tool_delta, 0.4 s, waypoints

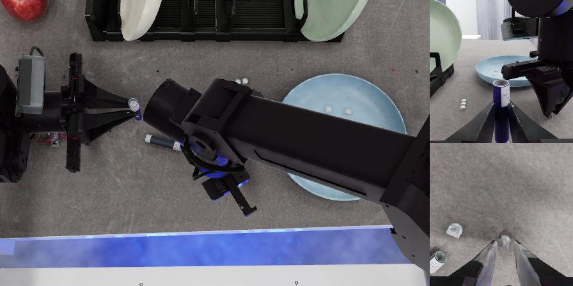R 13 824 211, -1 100 1, 51 1 -86, 17. L -101 755 285, 100 0 5, 5 -1 -100, 12. Camera 845, 2 95 30, 100 -2 0

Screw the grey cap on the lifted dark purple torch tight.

R500500501500500500483 L500500500500500500488
